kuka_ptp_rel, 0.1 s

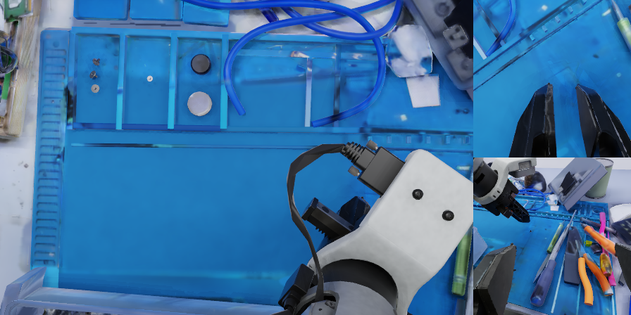R joints 43 -7 -21 -36 22 4 40, 168 -209 134, 92 27 -28, 26 -96 -4, 80. L joints -65 -1 -44 38 -67 61 38, 318 -86 37, 39 -26 -88, -56 -83 0, 18. Camera 352 4 497, 1 2 -100, 3 -100 -2

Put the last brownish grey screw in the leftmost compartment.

L: PTP_REL {A1 0.46, A2 -0.39, A3 -0.35, A4 0.20, A5 0.25, A6 -0.44, A7 0.03}
L: GRIP(18.8)
